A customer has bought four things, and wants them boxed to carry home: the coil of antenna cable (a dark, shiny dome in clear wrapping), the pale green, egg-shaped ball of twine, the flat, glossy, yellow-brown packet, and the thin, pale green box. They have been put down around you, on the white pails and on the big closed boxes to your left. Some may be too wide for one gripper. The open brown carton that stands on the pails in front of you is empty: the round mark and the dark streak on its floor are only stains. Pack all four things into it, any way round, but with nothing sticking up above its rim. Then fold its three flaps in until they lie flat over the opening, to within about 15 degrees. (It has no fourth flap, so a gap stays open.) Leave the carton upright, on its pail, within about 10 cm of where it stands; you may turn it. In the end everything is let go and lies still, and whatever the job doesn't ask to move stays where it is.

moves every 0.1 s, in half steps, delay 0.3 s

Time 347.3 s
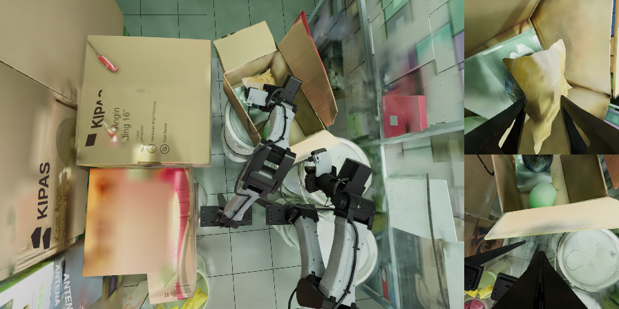C581 R578679260485588545595500531000 L548706339486580558511443582053

L505512504506496500500
L505514508506498500500
L509504486506498502500
L513494464
L516444463506498502500
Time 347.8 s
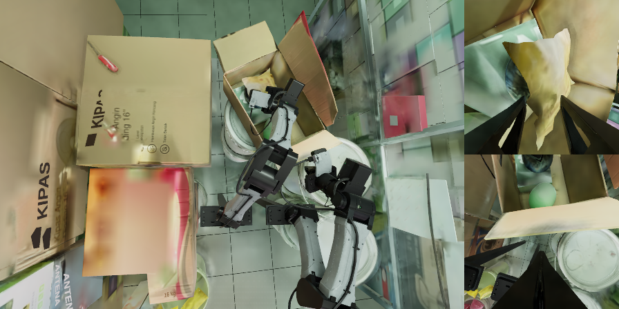C581 R578679260485588545595500531000 L550707339487579559510441580053

L513394471507498498500
L504388501516502497500
L501394530525506497500
L499418538523508500500
L496436535520510503500
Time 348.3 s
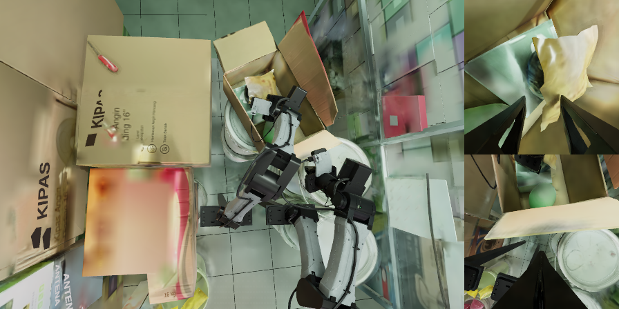C581 R578679260485588545595500531000 L551707330484583554513448584053

L490438537520510503500
L485440535520510503500
L484442530518510503500
L489444524516508502500
L493446519515506501500
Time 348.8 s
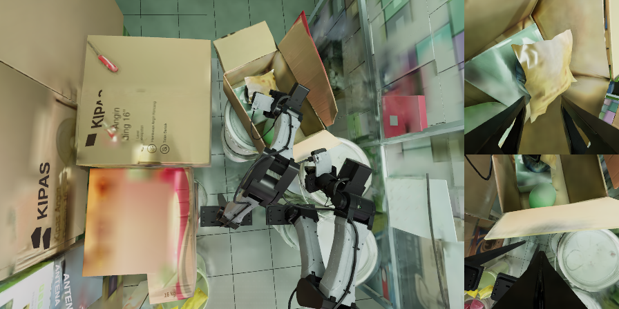C581 R578679260485588545595500531000 L550701333487579560519442579053

L496448516513504499500
L498450516514502497500
L498448516514500497500
L496448516514500497500
L497454514512500496500
